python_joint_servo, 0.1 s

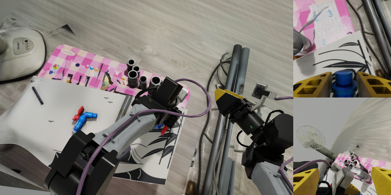R joints -18 78 29 45 -54 45, 366 -187 229, 81 59 -4, 36 -55 -75, 66. L joints -34 109 72 -26 5 -1, 362 -49 68, 33 -33 -88, -58 -81 8, 31. Camera 63 29 828, 42 1 -91, 4 -100 1
right.servo_j([-0.312, 1.359, 0.502, 0.783, -0.937, 0.791])
right.gripper.move(0.066)
left.servo_j([-0.589, 1.897, 1.250, -0.445, 0.089, -0.013])
left.gripper.move(0.031)

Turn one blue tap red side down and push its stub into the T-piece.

right.servo_j([-0.238, 1.339, 0.447, 0.833, -1.049, 1.028])
right.gripper.move(0.067)
left.servo_j([-0.492, 1.775, 1.167, -0.440, 0.316, -0.080])
left.gripper.move(0.000)
